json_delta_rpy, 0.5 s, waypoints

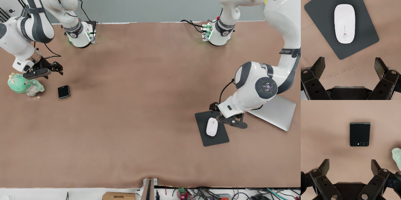R 387 -571 153, 0 0 -100, 30 -95 0, 84. L 628 391 152, 0 0 -100, -32 -95 0, 85. Camera 826 27 938, -33 -2 -94, 0 100 -2

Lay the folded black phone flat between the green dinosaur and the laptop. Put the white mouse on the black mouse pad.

{"right": {"position": {"x": 1.2, "y": -2.4, "z": -1.0}, "rotation": {"roll": -0.1, "pitch": 0.1, "yaw": -0.2}, "grip": 1.00}, "left": {"position": {"x": -0.1, "y": -0.1, "z": 0.6}, "rotation": {"roll": 0.0, "pitch": 0.1, "yaw": -0.5}}}
